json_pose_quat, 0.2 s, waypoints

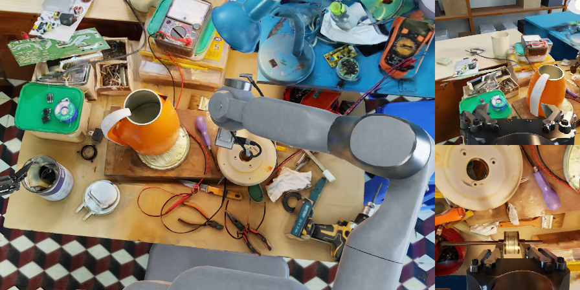R 559 15 122, 39 -2 -92, 9 100 2, 27. L 297 463 334, 78 -28 -56, -33 -94 0, 88. Camera 108 -4 1302, 27 4 -96, 16 -99 0
{"right": {"position": [0.559, 0.015, 0.122], "rotation": [0.198, 0.045, 0.979, 0.001], "gripper": 0.027}, "left": {"position": [0.297, 0.463, 0.334], "rotation": [0.079, 0.871, -0.150, 0.461], "gripper": 0.088}}

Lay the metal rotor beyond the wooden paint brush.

{"right": {"position": [0.585, 0.027, 0.105], "rotation": [0.249, -0.016, 0.968, 0.012], "gripper": 0.000}}
